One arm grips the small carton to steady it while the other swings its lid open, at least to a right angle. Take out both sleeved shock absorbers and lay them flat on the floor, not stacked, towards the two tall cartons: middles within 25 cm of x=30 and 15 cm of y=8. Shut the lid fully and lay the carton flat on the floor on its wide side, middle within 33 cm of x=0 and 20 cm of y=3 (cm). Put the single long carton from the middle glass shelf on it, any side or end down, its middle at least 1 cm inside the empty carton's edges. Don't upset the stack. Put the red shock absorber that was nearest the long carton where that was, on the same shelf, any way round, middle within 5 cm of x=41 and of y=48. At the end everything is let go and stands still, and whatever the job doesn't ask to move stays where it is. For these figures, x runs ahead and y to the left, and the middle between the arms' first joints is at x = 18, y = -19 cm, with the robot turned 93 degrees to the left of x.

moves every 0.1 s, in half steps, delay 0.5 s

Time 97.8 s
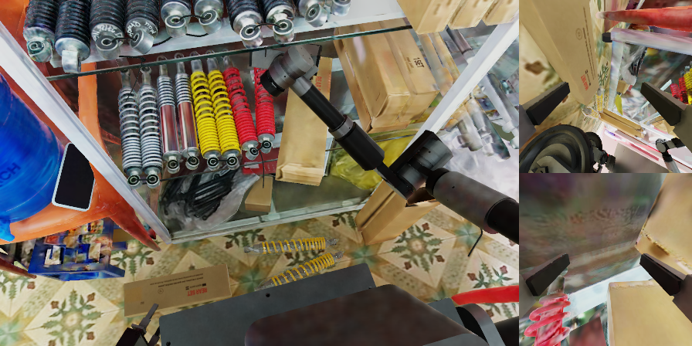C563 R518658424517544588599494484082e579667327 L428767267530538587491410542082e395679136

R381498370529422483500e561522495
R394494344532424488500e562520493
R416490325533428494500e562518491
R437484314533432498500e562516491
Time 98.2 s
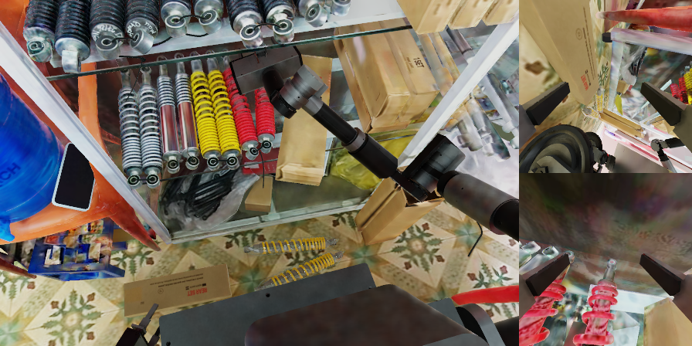C563 R493657417475534591591477534082e589671327 L428767267530538587491410542082e395679136

R460478314532438504500e560514491
R481474319528446511500e556512490
R500470333523454514500e553510489
R514468351521462516500e546506489
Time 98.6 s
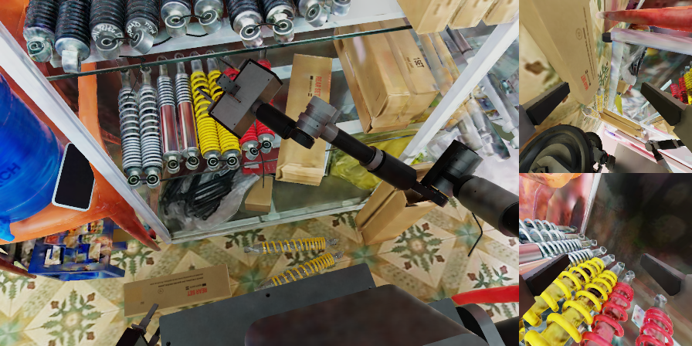C563 R467654386429519568556456570082e602676326 L428767267530538587491410542082e395679136

R522468378516470517500e540504490
R523474405511478513500e531504492
R520478433508484510500e522502493
R512488462505492505500e513500497
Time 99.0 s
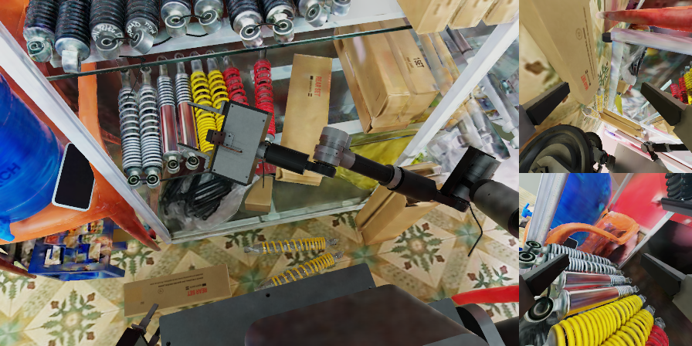C563 R459648347406502534526440576082e614679324 L428767267530538587491410542082e395679136

R505498489e504500499
hold
hold
hold
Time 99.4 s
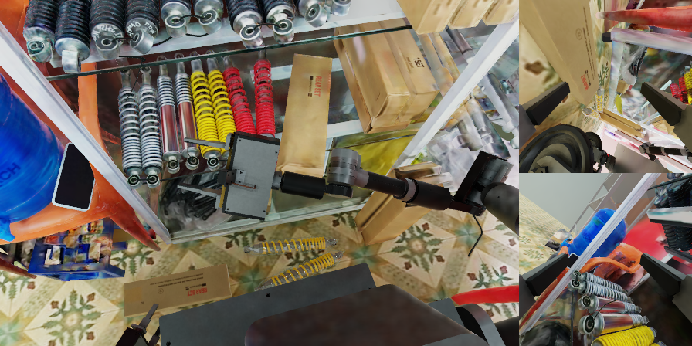C563 R463641323402488513518434573082e621680322 L428767267530538587491410542082e395679136

hold
R505506495504498499500e509494504
R516524486513494497500e530480512
R536548474522492495500e558460522
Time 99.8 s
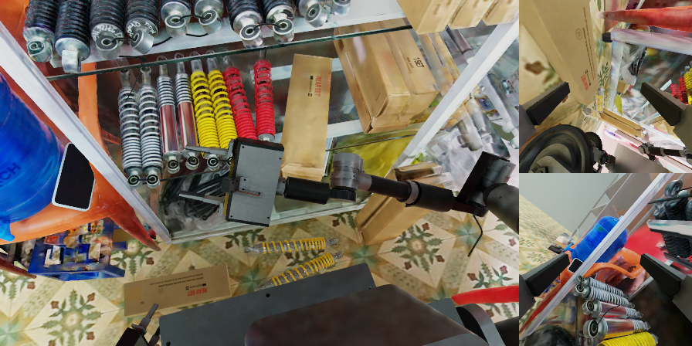C563 R464640319402486511517434573082e623679322 L428767267530538587491410542082e395679136

R560572470531490492500e586440527
R586586473538488489500e607422526
R612594484538488489500e622404517
R634592494537492491500e629392505
R653580509535498493500e631380491
R673568525533504494500e636372471
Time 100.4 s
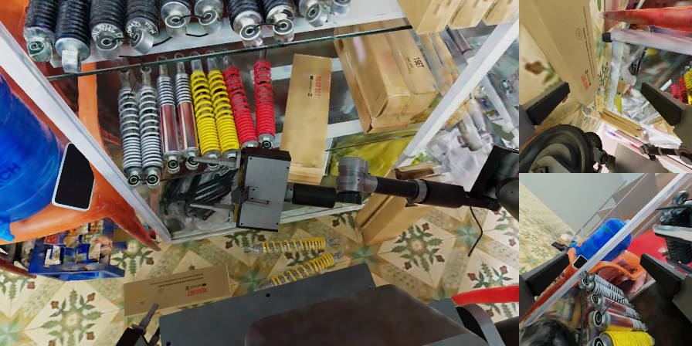C563 R470647315401488504512425565082e632674324 L428767267530538587491410542082e395679136

R671550532528510495500e624380454
R657526531525516500500e604394442
R644510527520518501500e587410438
R620500523516518502500e570426440
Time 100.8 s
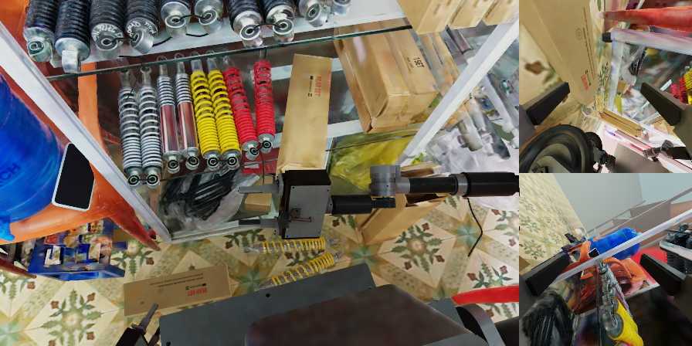C563 R489662310400492494504411545082e653658327 L428767267530538587491410542082e395679136

R590494519512514503500e550448451
R553496512506508502500e529470468
R521498506e512488487
R504500501
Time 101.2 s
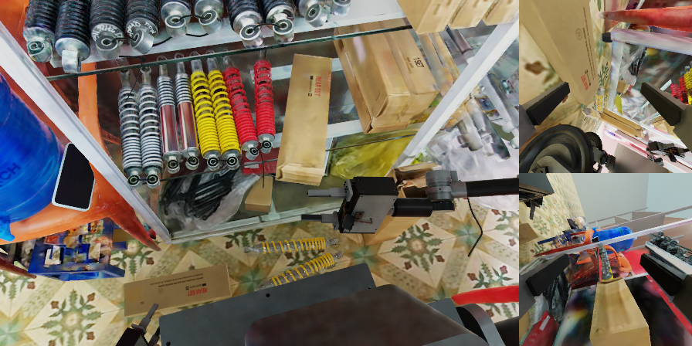C563 R527671315400494500506403522082e679632318 L428767267530538587491410542082e395679136

hold
hold
hold
R492506539508506494500e493496513
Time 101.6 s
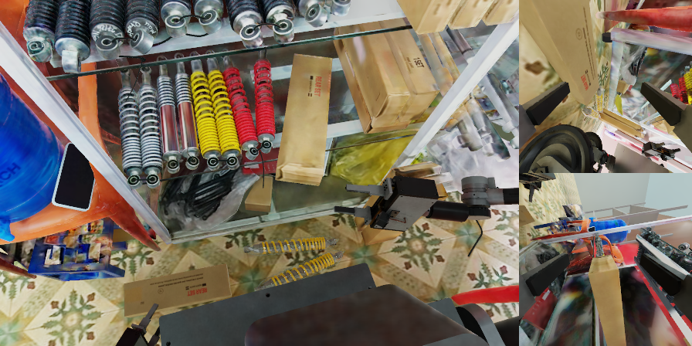C563 R543671319401492508509402515082e689622309 L428767267530538587491410542082e395679136

R477514610522512485500e474484537
R474508623527512484500e468480543
R483498564515506491500e481488524
R495496513
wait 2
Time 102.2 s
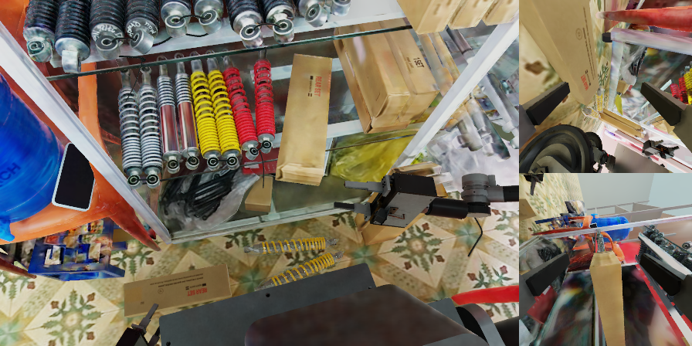C563 R543672325401496511506401510082e688621310 L428767267530538587491410542082e395679136

hold
R489502501e495510505
R462504511e481530518
R435504520e468550529
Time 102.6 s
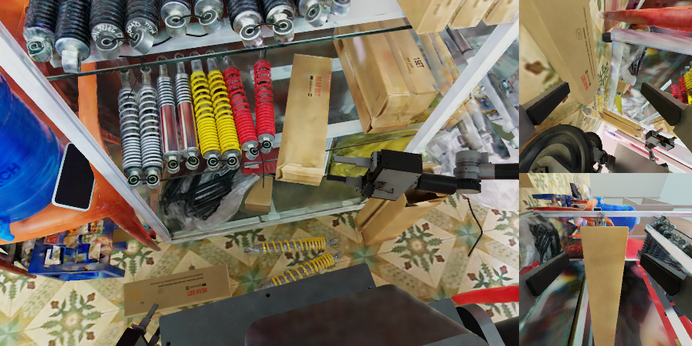C563 R540672338401499515501400500082e684619315 L428767267530538587491410542082e395679136

R421502527e459562531
R427498526e462562525
R450496518e474544514
R480498507e488518505
hold
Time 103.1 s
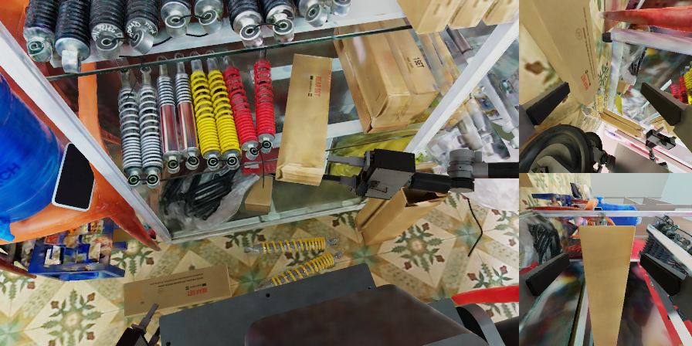C563 R534673339401500515500400500082e682622317 L428767267530538587491410542082e395679136

hold
hold
hold
R500500500500500500460
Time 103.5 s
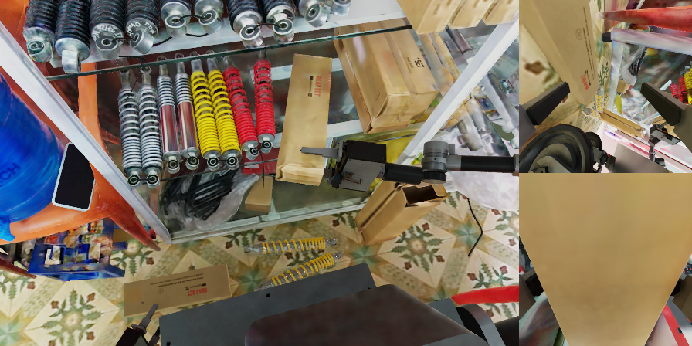C563 R522673344401500515500400500082e676632322 L428767267530538587491410542082e395679136

R500500500500500500460
R500498500499500502460
R500500500499500502460
R500500500500500500460
hold
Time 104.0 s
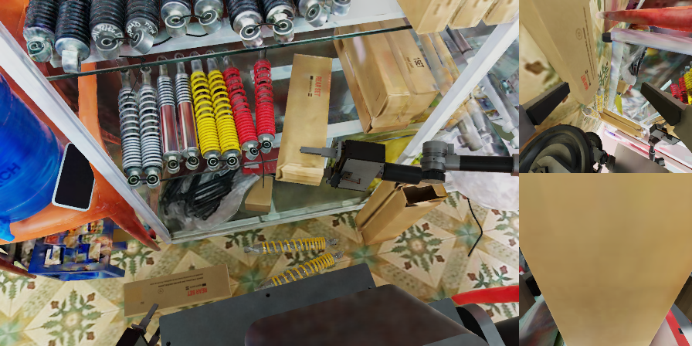C563 R522673344401500515500400500082e676633322 L428767267530538587491410542082e395679136

hold
hold
hold
R499476496e504486501
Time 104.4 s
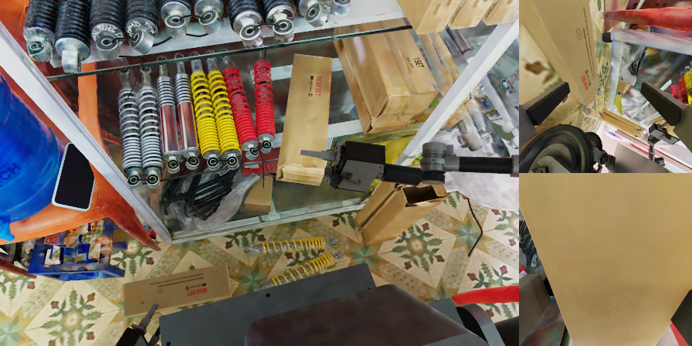C563 R522674344401500515500400500062e676632322 L428767267530538587491410542082e395679136

R498430483e510452503
R498400468e514428504
R499416471506500500490e510438501
R502458486513500499490e504472499
R501486498510500501490
R499498502510500501490
R498496499510500501490
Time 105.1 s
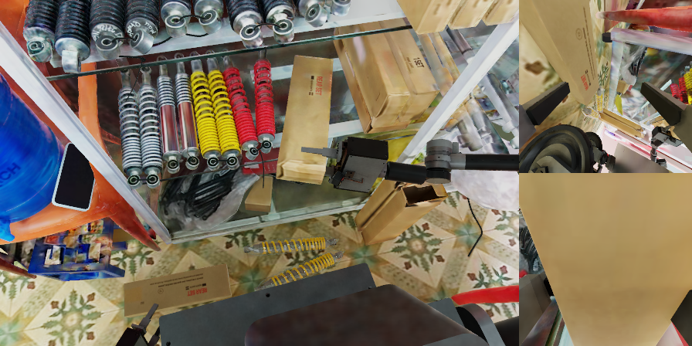C563 R522667342401502516499400508062e677628322 L428767267530538587491410542082e395679136

R498494499511500499490
R500494500511500499490
R499494502510500501490
R498494499510498501490
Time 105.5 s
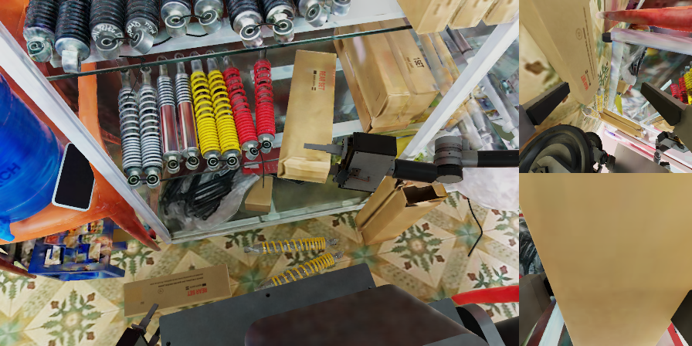C563 R522660339401502516500400508062e678621322 L428767267530538587491410542082e395679136

R498494499511498499490
R500494500511500499490
R500494500510500501490
R498496499510500501490
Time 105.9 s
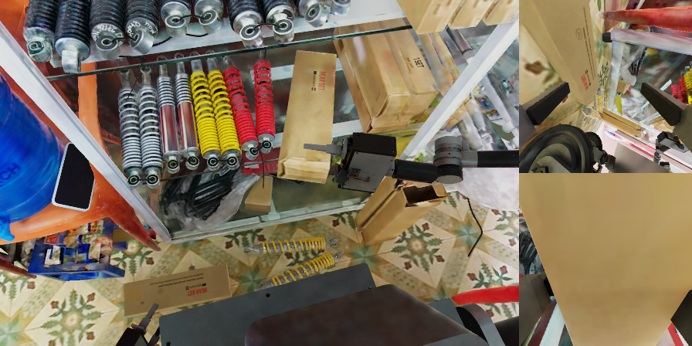C563 R522660339401502516499400508062e678621322 L428767267530538587491410542082e395679136

R498496501510500501490
R499494502512500501490
R500494500513500499490
R497492497510498501490e498500501
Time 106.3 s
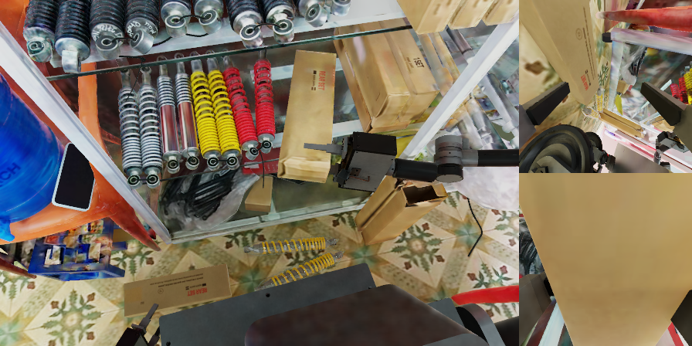C563 R522660339401502515499400508062e678621322 L428767267530538587491410542082e395679136

R488482491511494507490e492506508
R478470480509490513490e484512514
R470460465509484519490e474518520
R466454450508476525490e466524526
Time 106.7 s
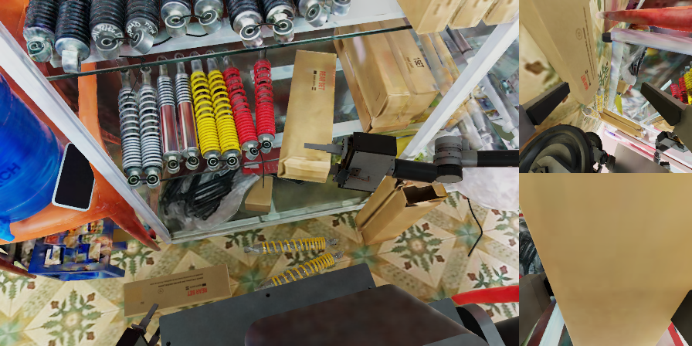C563 R522660339401502516500400508062e678621322 L428767267530538587491410542082e395679136

R463452435507470527490e459530529
R465452419504464526490e455534530
R473456406504458526490e449536530
R482464396504452526490e445540529
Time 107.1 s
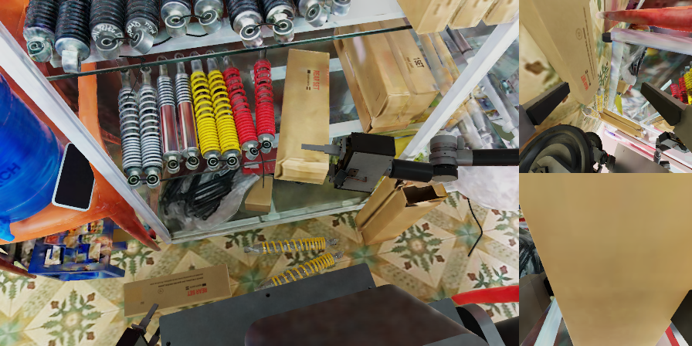C563 R519656336401495510506401508062e675623324 L428767267530538587491410542082e395679136

R492478390503448521490e442544526
R500490388502446515490e440544524
R510502391505446512490e441542520
R516512399508448508490e442542516
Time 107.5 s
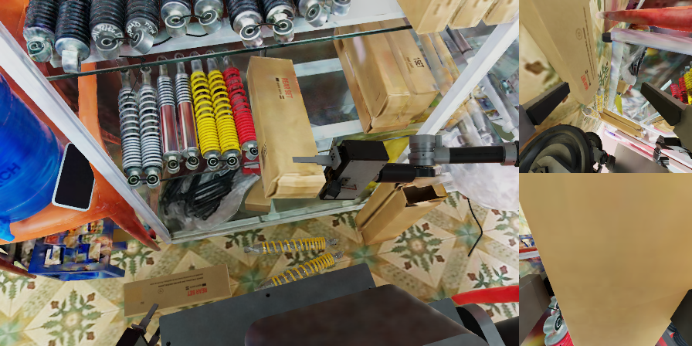C563 R512646321404476486522404515062e667629330 L428767267530538587491410542082e395679136

R521522410507452504490e446540511
R522528425508458500490e450536508
R520530439511464499490e457532505
R517526453510470501490e464526503
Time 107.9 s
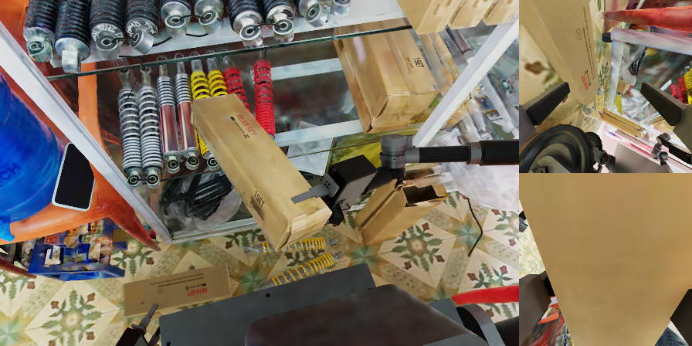C563 R512643297421465450524407528062e655638335 L428767267530538587491410542082e395679136

R512520468508480502490e472520503
R506510483507490504490e485510500
R502502494504498507490e494504500
R500496500504502509490
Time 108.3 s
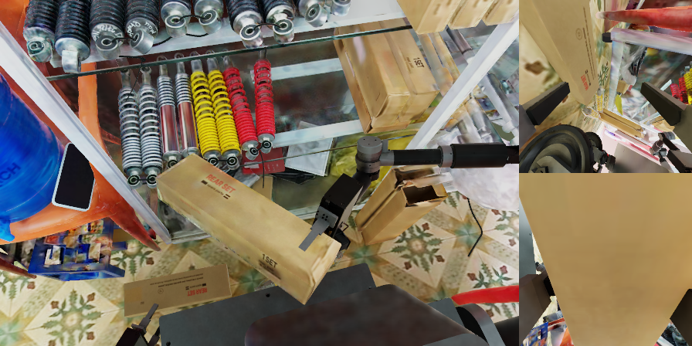C563 R517649279443468424509406533062e645646337 L428767267530538587491410542082e395679136

R500496500504504509490
R500496500504502509490
R500496500504502509490
R500496500504502507490
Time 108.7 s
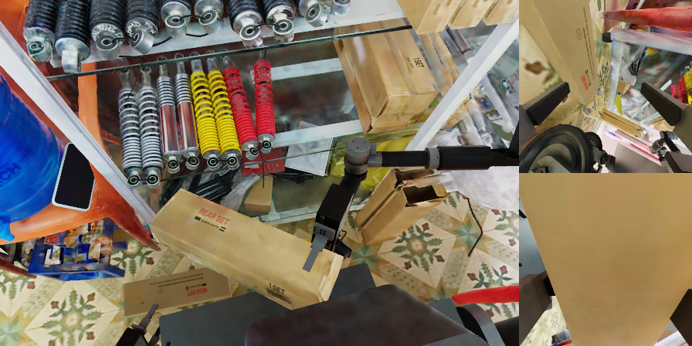C563 R519653273454472416500405531062e640649338 L428767267530538587491410542082e395679136

R500498500504502507490
R500496500504502509490
R500496500504502509490
R500496500504504509490
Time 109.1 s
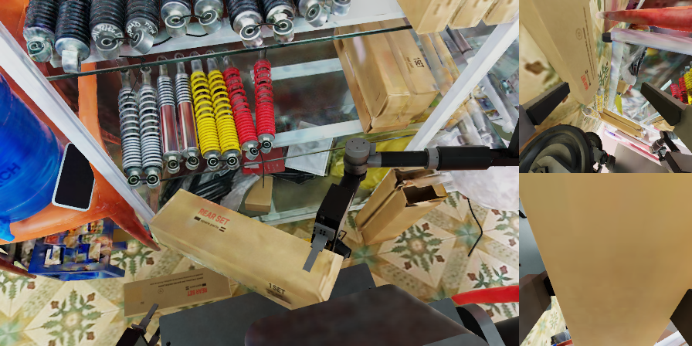C563 R519653273454472416501405531062e640649338 L428767267530538587491410542082e395679136

R500496500504504509490
R500496500504502509490
R500496500504502509490
R500496500504502507490
R500496500504502507490
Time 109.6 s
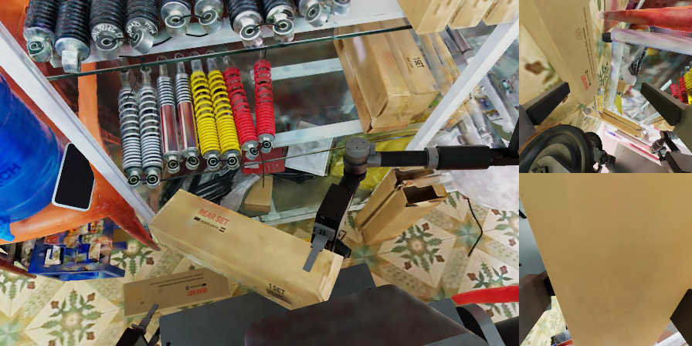C563 R519653273454472416500405531062e640649338 L428767267530538587491410542082e395679136

R491500504501504504490e496504499
R464510509495508495490e486514498
R431524517486514482490e471524499
R403538524479518470490e459534498
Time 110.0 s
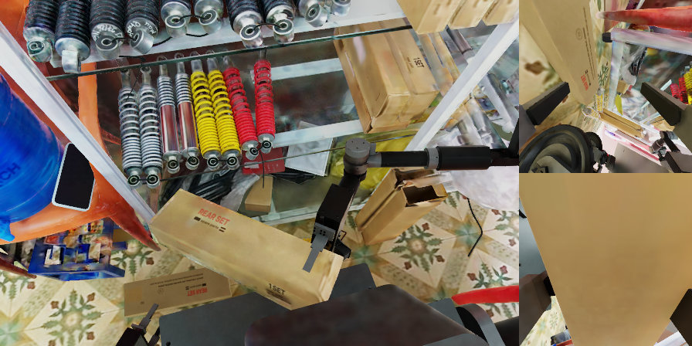C563 R519653273454472416501405531062e640649338 L428767267530538587491410542082e395679136

R381552529471520459490e448542493
R368566532463522453490e439550490
R363580534457524450490e434552485
R363592532454524447490e431554480
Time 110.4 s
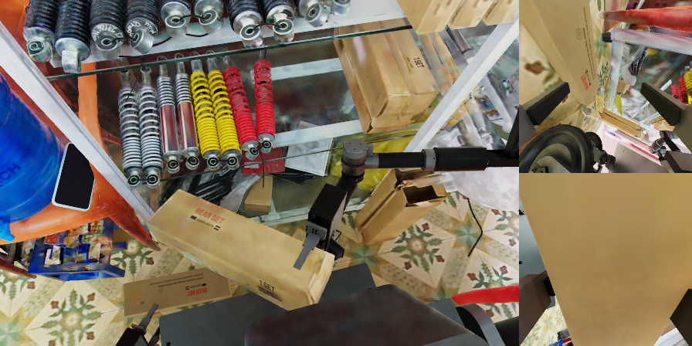C563 R516655274451473417497406533062e639650338 L428767267530538587491410542082e395679136

R370600530452524448490e430554475
R382602525451524452490e433550472
R398600519452524454490e438546469
R416592511456522462490e446540471
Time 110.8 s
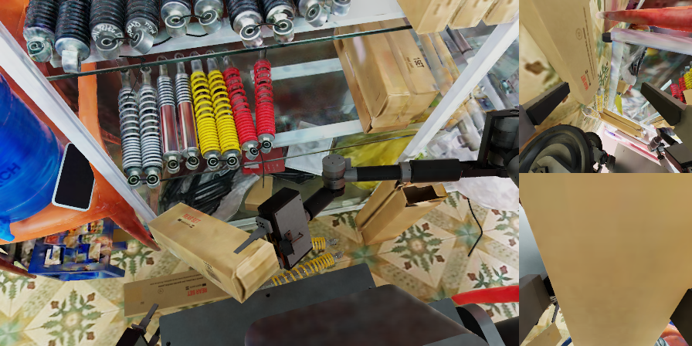C563 R487669282427476436471426561062e627660336 L428767267530538587491410542082e395679136

R436576506462518470490e453532473
R454558502473512476490e464524478
R473530499485508488490e478514488
R488506497e491504496
